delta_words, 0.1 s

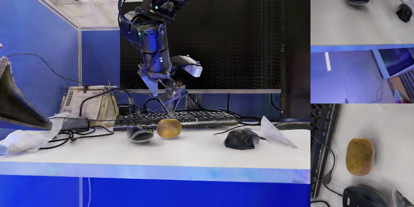R 19 14 504, 16 79 59, 40 49 -77, 87. L -163 52 232, 54 45 71, 83 -42 -37, 88. Camera 120, 0 4 100, 100 -1 0

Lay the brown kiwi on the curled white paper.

R left 3 away 4 tipnear 1 cw 1 tipleft 1
